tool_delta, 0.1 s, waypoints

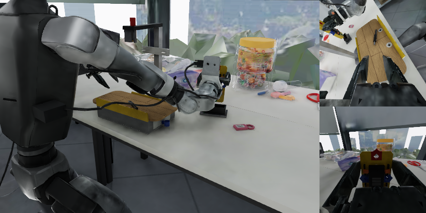R 184 222 816, 36 -17 92, 93 -2 -36, 64. L -156 253 811, 66 60 -45, -74 41 -53, 31. Camera 359, 0 38 92, 100 0 0

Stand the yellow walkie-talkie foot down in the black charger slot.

R496504501498495498459 L500500500500500500501
